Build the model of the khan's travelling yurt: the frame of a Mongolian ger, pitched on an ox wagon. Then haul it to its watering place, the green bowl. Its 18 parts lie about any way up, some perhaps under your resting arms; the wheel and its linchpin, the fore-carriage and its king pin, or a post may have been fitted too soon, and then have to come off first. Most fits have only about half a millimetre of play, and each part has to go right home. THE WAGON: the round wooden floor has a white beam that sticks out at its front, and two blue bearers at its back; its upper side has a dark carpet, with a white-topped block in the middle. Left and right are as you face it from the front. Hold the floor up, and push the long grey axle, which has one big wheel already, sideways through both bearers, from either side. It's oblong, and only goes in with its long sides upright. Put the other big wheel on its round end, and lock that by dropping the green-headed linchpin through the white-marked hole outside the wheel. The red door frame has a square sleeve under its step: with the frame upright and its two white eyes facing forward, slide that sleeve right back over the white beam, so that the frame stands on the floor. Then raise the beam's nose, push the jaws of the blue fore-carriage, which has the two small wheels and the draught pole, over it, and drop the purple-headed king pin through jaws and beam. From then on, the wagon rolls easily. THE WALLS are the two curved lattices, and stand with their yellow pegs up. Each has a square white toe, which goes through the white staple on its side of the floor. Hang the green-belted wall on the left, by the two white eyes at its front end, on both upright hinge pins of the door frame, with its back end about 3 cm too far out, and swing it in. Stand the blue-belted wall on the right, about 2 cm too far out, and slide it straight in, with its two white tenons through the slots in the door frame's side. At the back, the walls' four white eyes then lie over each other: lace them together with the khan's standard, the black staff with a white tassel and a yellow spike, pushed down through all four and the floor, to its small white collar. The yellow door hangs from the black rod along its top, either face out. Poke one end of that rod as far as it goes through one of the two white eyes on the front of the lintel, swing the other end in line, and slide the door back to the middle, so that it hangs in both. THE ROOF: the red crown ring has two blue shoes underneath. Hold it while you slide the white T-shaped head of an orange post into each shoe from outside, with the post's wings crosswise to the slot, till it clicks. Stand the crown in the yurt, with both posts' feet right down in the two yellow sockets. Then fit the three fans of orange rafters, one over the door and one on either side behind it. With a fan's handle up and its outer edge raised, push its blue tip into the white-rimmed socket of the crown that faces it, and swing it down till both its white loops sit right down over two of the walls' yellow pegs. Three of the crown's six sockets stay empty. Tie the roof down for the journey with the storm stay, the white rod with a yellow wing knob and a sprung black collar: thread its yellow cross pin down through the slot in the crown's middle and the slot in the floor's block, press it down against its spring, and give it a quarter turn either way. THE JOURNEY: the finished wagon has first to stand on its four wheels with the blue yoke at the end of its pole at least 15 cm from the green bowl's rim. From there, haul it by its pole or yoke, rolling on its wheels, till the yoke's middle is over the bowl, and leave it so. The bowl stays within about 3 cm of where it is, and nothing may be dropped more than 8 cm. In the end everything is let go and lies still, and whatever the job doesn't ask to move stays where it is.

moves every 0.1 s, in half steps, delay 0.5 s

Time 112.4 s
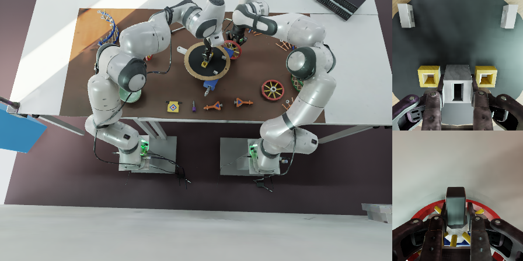C577 R555774449488597477589500454028e611676360 L516756420495600492454491412033e429666349

R498500498500500502509
R496500498
R498474504
R500450508
R504418516
R508392522 L498500496
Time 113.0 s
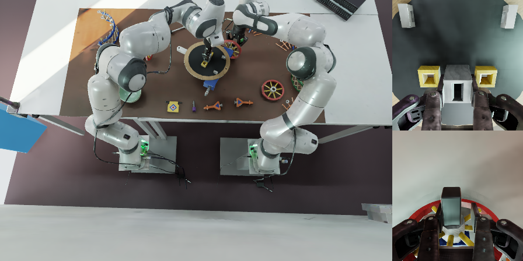C577 R556774449488597478589500454038e611676359 L516756421495600493454491411033e429666349

R504408520 L496500494
R500438516 L496500494
R494470510498496504500 L496500494
R492490506496496504500 L496500494
R492494504496496506500 L496500494
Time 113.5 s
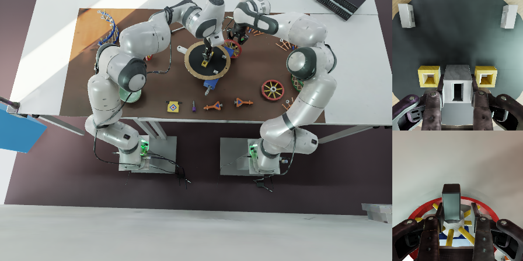C577 R557767450489597478588500453038e611675358 L516756421496600493454492411033e429666349

R494494506496496506500 L496500494
R496494508496496504500 L496500494
R498498510 L496500494
R494502510 L498498496
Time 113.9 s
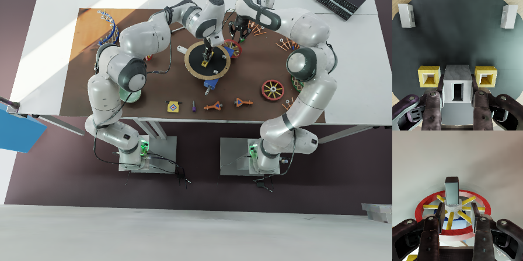C577 R558760451490597479588499453038e610673357 L516756421496600493454492411033e429666349

R494504506 L498498498
R496504504
hold
hold
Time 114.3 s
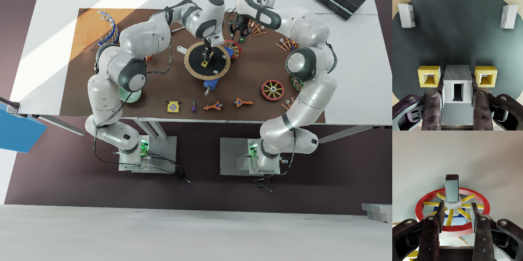C577 R558759451489597477589499454038e609674358 L516757421495600493454491411033e429666349

R502498498
R502498496
R502498496
R502498496
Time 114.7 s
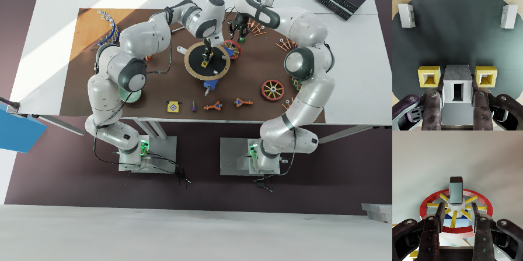C577 R557760452488596477589500454038e609675359 L516757420495600492454491412033e429666349

R502498496
R502498496
R502498496
R502498496
R506452492502504500500
R510406488502508498500
R520380476500520496505
R533370467500532494505
R545394455500546492507
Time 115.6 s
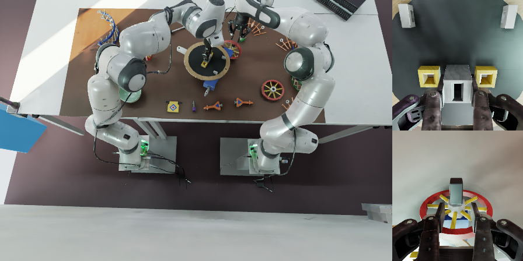C577 R557760453488596477589500454038e609675359 L515756420495600492454491412033e429666349

R553422447500554490500
R559454437498558488500
R559474431498560486500
R559488431500560486500
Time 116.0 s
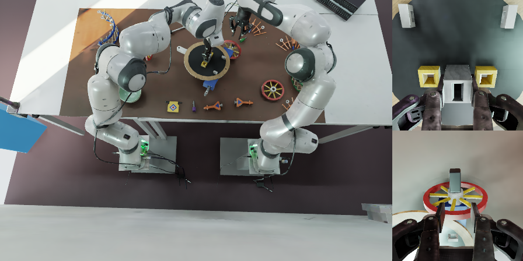C577 R558746450486596477586500450043e608670354 L515756420495600492454491412033e429666349

R557494433502562486500
R559498433502562486505
R559498431502564484505
R559502433502564484507
